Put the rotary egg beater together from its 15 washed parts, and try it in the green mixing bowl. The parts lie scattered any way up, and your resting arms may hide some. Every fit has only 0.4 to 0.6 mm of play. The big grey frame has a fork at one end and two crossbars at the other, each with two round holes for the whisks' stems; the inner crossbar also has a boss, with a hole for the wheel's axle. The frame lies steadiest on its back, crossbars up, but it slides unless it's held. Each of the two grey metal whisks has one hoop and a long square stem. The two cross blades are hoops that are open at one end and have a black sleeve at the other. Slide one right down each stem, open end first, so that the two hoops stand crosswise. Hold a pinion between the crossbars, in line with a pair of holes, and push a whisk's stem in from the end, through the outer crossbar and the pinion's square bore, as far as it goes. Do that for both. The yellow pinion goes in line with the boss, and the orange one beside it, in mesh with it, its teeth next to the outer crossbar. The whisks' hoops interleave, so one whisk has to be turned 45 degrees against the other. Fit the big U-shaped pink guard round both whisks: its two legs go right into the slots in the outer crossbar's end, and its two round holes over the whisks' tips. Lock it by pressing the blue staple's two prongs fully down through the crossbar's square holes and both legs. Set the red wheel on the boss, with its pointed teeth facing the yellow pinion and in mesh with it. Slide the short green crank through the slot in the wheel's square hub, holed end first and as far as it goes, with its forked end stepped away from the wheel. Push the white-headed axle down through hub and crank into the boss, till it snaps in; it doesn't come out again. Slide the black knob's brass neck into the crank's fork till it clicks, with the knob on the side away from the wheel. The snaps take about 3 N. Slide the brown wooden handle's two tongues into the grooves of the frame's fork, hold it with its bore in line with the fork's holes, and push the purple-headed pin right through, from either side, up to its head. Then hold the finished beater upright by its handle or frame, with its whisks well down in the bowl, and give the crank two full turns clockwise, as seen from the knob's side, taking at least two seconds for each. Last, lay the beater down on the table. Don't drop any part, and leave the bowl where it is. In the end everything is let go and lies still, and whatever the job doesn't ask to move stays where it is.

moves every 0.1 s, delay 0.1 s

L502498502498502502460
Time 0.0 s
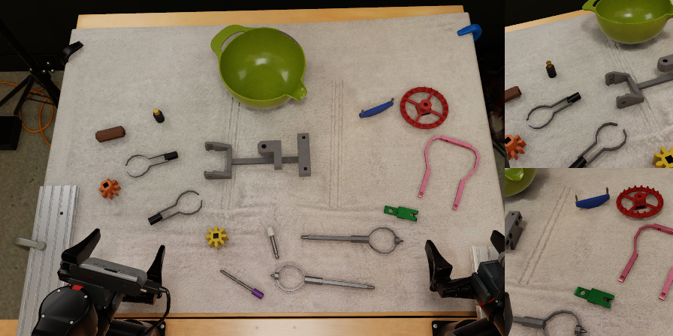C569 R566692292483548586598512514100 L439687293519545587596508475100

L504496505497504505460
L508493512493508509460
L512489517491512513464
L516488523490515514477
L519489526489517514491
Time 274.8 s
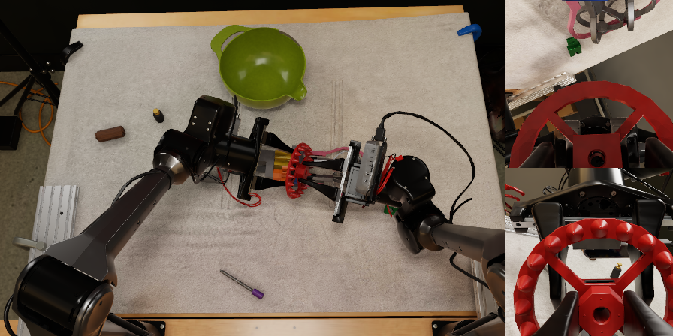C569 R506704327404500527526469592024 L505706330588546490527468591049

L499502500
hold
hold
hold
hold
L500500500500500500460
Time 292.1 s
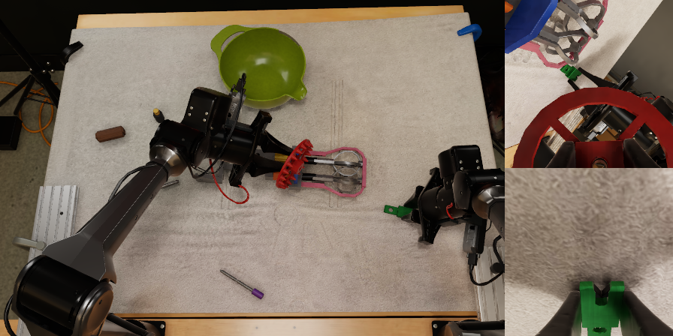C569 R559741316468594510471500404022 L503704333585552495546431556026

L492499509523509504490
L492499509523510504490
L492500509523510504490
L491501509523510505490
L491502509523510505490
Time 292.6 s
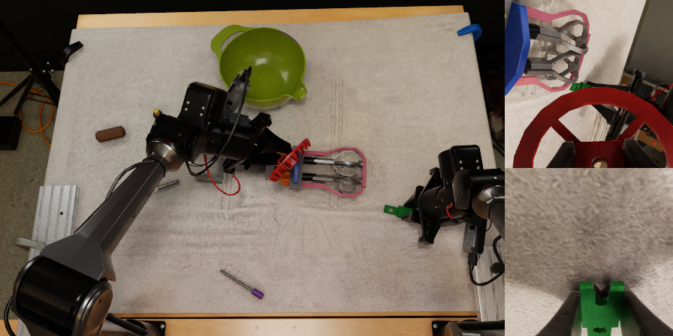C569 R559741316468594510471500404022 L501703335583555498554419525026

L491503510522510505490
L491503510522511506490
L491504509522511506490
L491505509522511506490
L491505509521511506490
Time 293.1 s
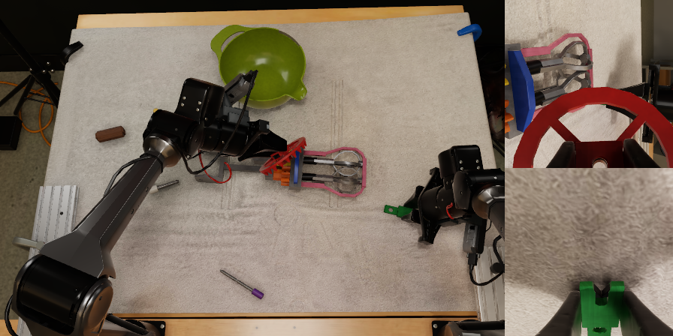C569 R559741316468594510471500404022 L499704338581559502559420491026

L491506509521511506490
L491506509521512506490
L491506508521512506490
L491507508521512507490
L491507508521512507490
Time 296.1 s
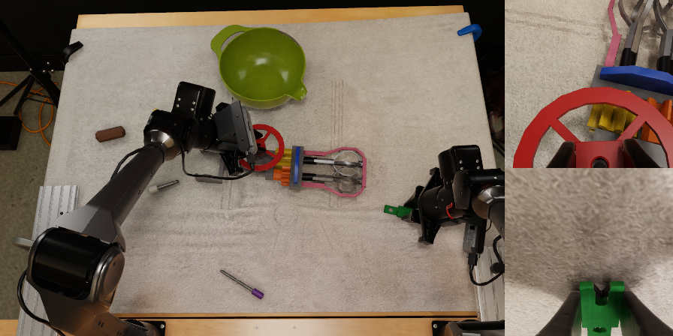C569 R559741316468594510471500404022 L488722347570570514519501402026

L497503500
hold
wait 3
R500494500
R500488500
R499475503
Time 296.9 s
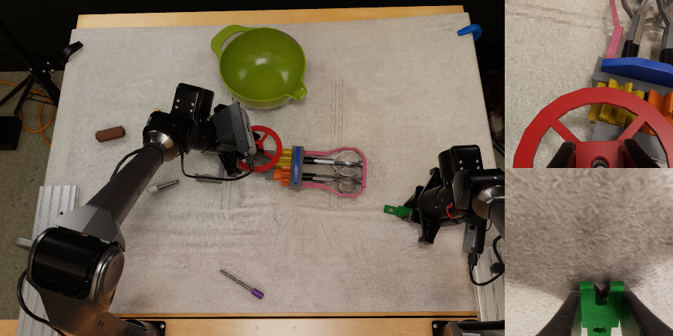C569 R559741316468594509471500404022 L487724347569571515520501402026

R497462507501499500490
R490456521502496500490
R483457529502493500490
R477464534502491500490
R474473534502490500490
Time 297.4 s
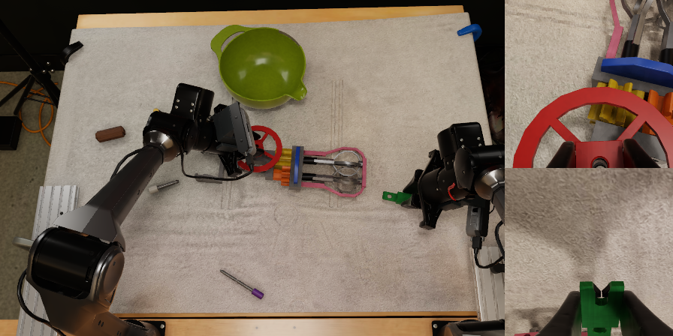C569 R556729322467594507475499403022 L487724347569571515520501402026

R474479532501490500490
R472481531501490500490
R470481530501490501490
R469482529501490501490
R466483527501490501490
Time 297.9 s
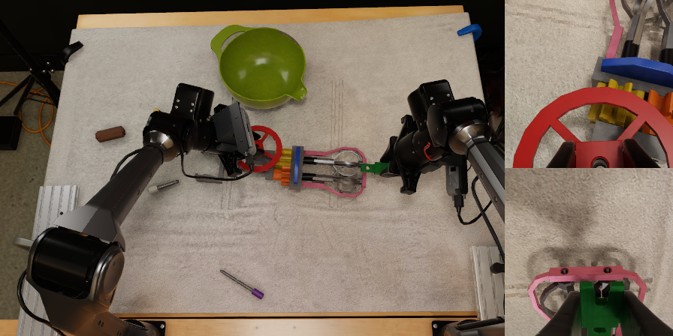C569 R545722335467594503487499401022 L487724347569571515520501402026

R464484525501489501490
R463484524501489501490
R462485521501489501490
R460486520501489501490
R460487518501490501490
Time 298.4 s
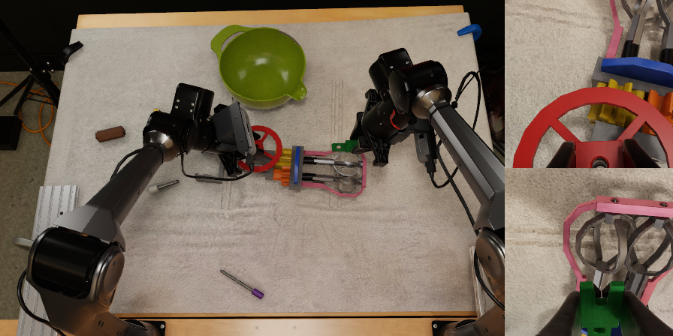C569 R531719345467594498501498400022 L487724347569571515520501402026

R458489515501490501490
R458490512501490501490
R461491509501490502490
R472492506501493502490
R477494503502495502490
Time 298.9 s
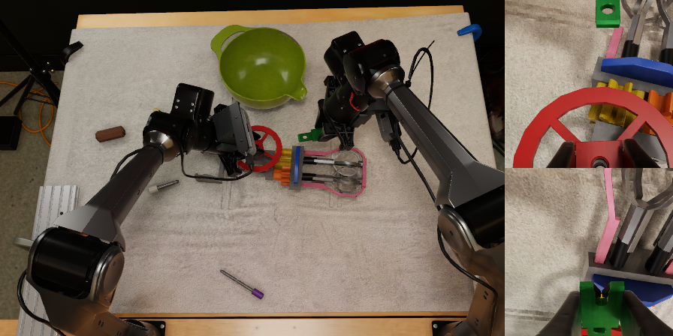C569 R516718351468594494513498401022 L487724347569571515520501402026

R479496502502496501490
R479496502501497501490
R480495502501497502490
R484495501
R487494501
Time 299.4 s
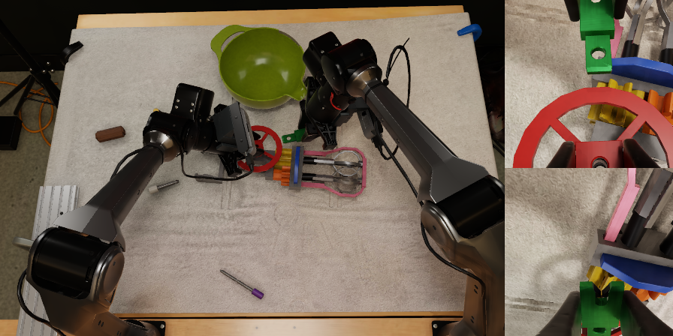C569 R509719351468594492518498402022 L487724347569571515520501402026

R489494501
R489495501
R488496500
R489495501
R491494502502499502490
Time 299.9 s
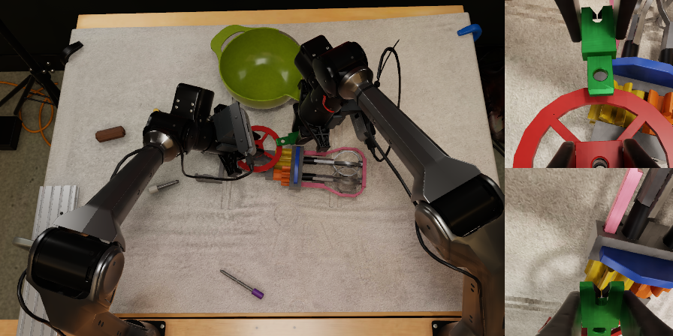C569 R506721350469595491518497402022 L487724347569571515520501402026

R493493503503499502490
R495492504503499502490
R495491504503499502490
R495491503503499502490
R496491503502500502490
R496492503
R497494502
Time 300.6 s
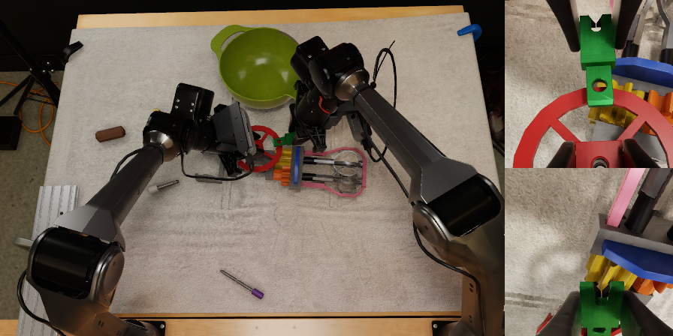C569 R504721351468594492519498402022 L487723347569571515520501402026

R498496501
R499498500
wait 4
R500501500 L500503499
R500504500 L500506499
R500505500 L499507499
R499506499 L499509499
R499508498 L499511499
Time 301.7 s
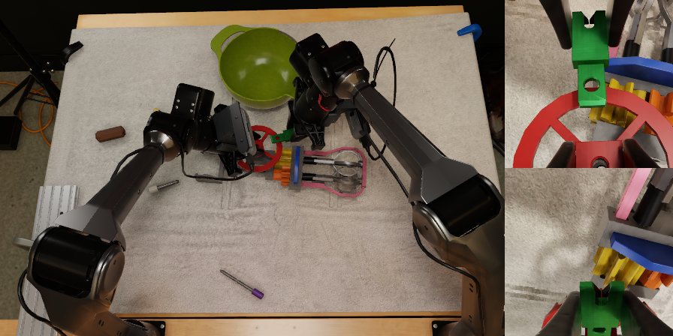C569 R504720352467594493519500402022 L487724347569571515520501402026

R500508497 L499511498
R500510497 L499509498
R500510497 L500506498
R500511497 L500505498
R500512497 L499505498
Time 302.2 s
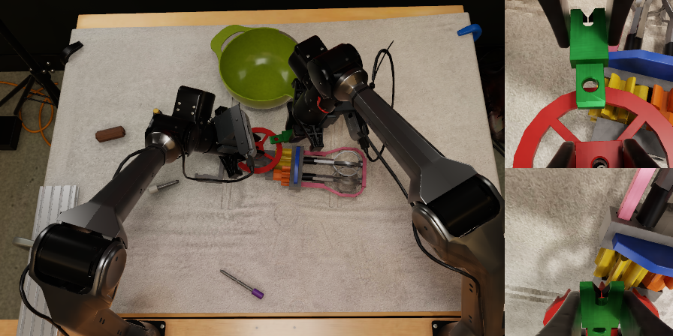C569 R503721352467594494519500402022 L487726347569571515520501402026

R500512497 L499505498
R499512496 L499506498
R499513496 L500505498
R499513496 L500503499
R500511497
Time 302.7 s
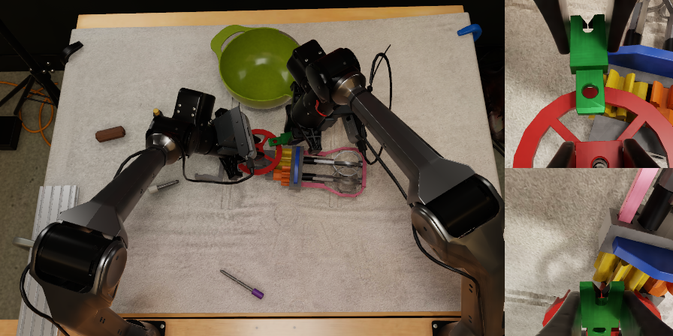C569 R502723351467594494519500402022 L487727347569571515520501402026

R501510497
R502509497
R502509497
R502508497
R502508498
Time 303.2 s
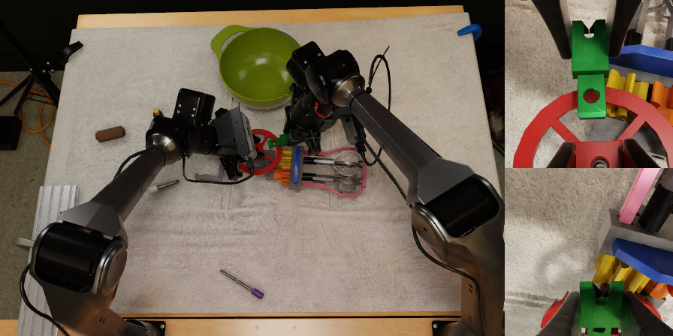C569 R502724351467594494519501402022 L487727347569571515520501402026

R501507498
R501505499
R501503499
hold
hold
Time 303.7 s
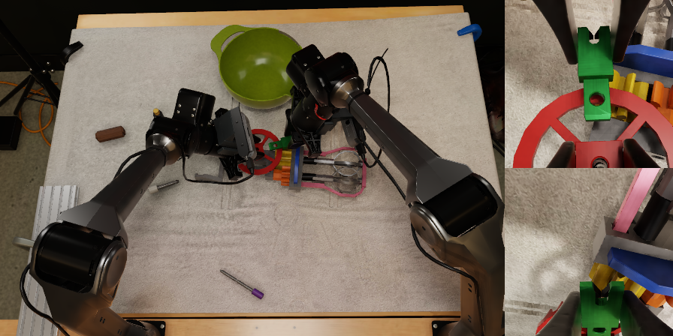C569 R502726351467594493519499402022 L487727347569571515520501402026

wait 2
R497501500
R494502500501499500490
R492503499
R494503499
R496501500
hold
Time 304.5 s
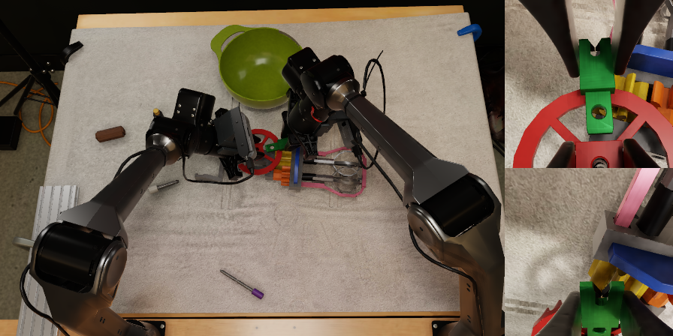C569 R501726350467594493520499402022 L487727347569571515520501402026

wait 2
R498500501
R498500501
R497499501
R498499501
R498499500
R498499500
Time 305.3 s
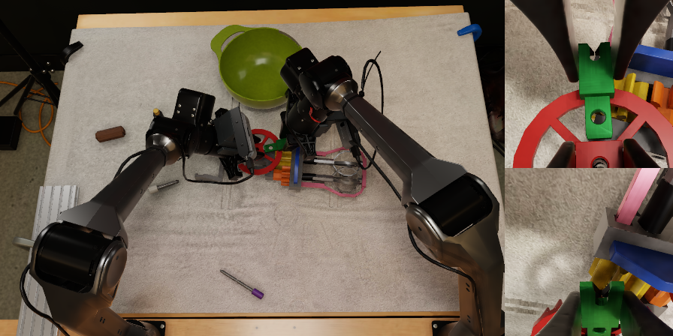C569 R500727350467594493520499402022 L487727347569571515520501402026

R498499501
R498499501
R498499501
R499500500
R499499500
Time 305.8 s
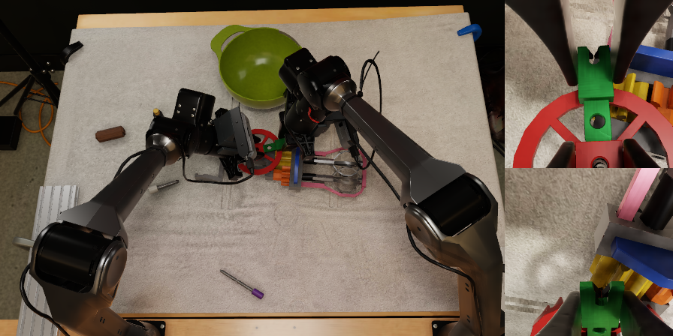C569 R499727350467594493520499402022 L487727347569571515520501402026

R499499500
R496499499
R493499499
R492500498
R492499498501500501490
R492499498
R492499497
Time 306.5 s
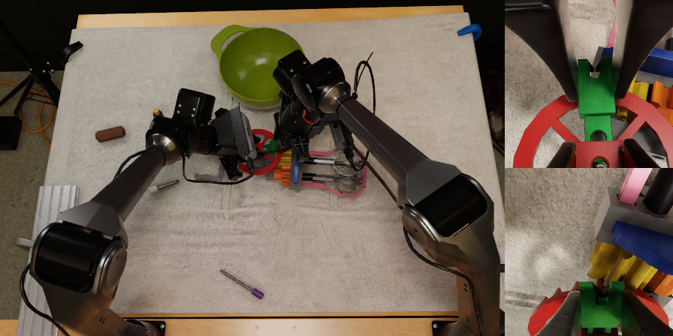C569 R496727349467594493520500402022 L487727347569571515520501402026

R494499497
R493499498
R492499497
R493499497
R493499497
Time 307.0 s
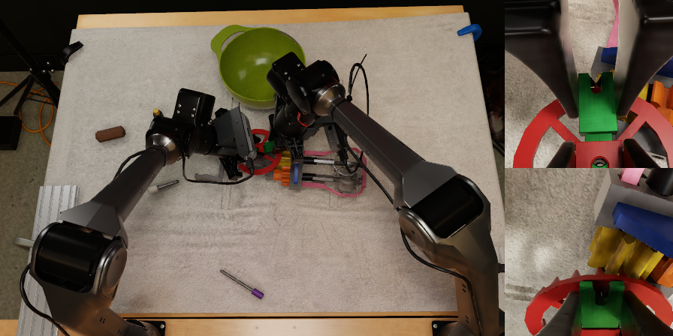C569 R494727349467594494519500402022 L487727347569571515520501402026

R492499497
R492499497
R494499497
R495499497
R496499497
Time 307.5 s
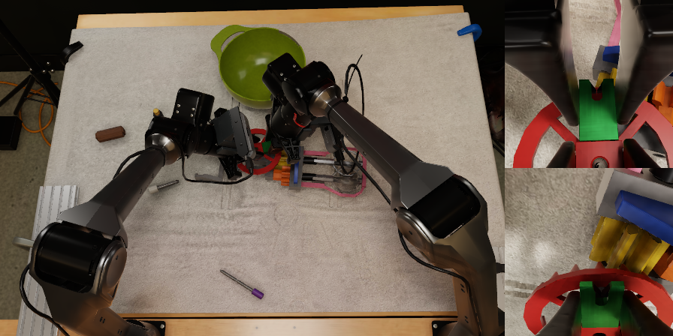C569 R493727349467594494519501402022 L487727347569571515520501402026

R496499497
R496499497
R496499497
R497500497
R497500498
R497500498
R497500498
R500500500
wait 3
L500500500500500500514
L501499500500500500510
L500499500500500500508
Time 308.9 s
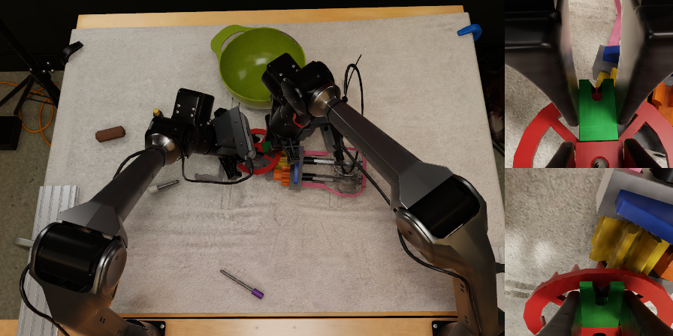C569 R492727348467594494519500402022 L487728347569571515521501402031

R504500503 L501497502
R506500505 L497491501
R506500505 L492485501
R505500504 L481477498
R504500503 L472467497503499500500
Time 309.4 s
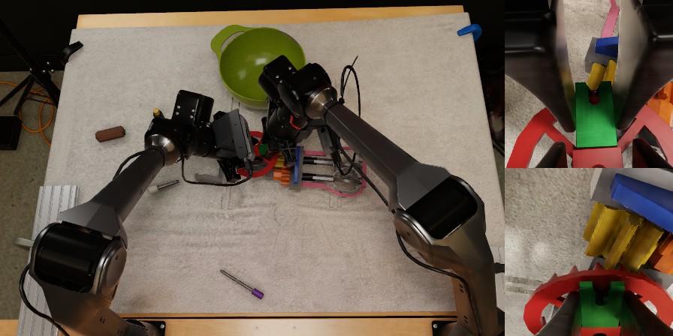C569 R491727348467594493520500402022 L485728346568572513520499402035

R503500502 L479470499503499499500
R502500501 L475479497503499500500
L469488494502498501500
L465492492
L461498489501498501500
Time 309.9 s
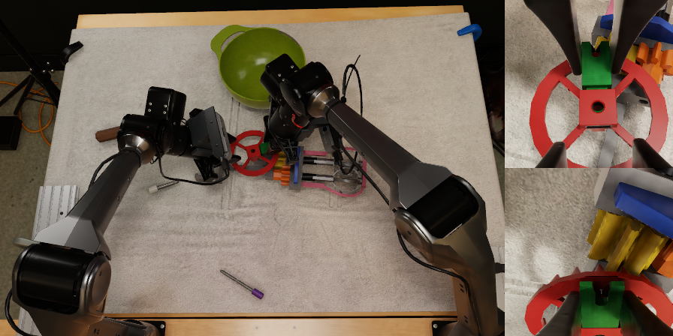C569 R492727348467594493520500402022 L474722344566574516523501403035

L461501487501498502500
L460503486501497502500
L472500490
L471500491501498501500
L467501490501498501500
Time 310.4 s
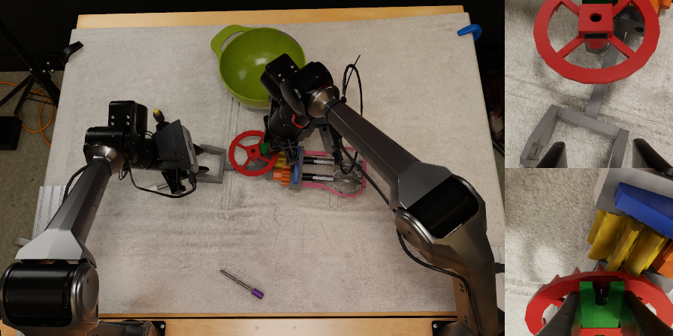C569 R492727348467594493520500402022 L459725340562576518527502404035

L461502488500498501500
L471500491
L471501490500498500500
L468502489
L462504487500498499500
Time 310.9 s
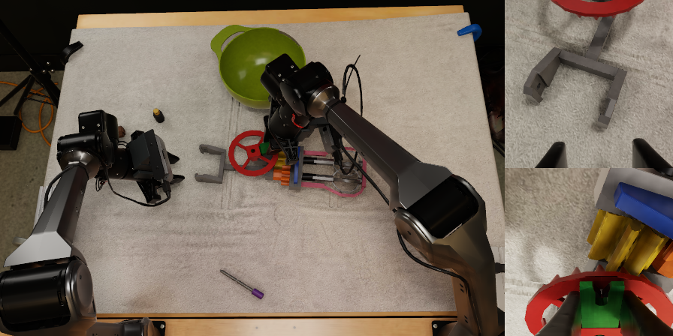C569 R492727348467594493520500402022 L445727337560578520529502404035

L472502490
L475504490500498498500
L476504491
L476504491
L478504491499499498500
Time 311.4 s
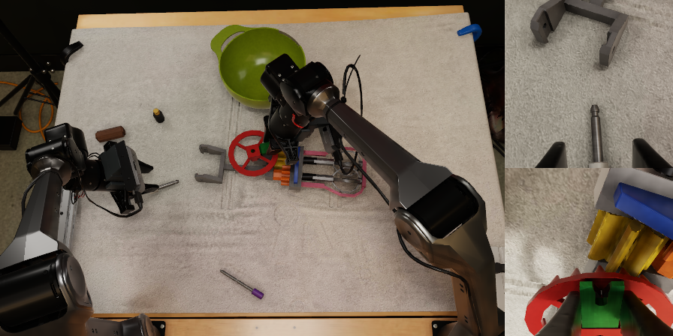C569 R492727348467594493520500402022 L433729333559578522532502405035

L482502494
L488499497
L489498499501499498500
L490498500
L490498500
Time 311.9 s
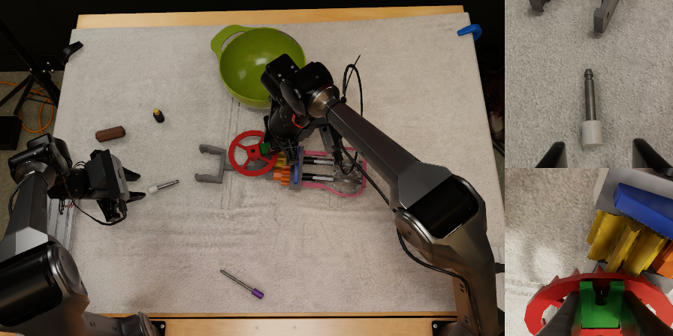C569 R492727348467594493520500402022 L426731330560578521532501405035

L491498500
L491498500
L491498500501498499500
L493497501
L496497502
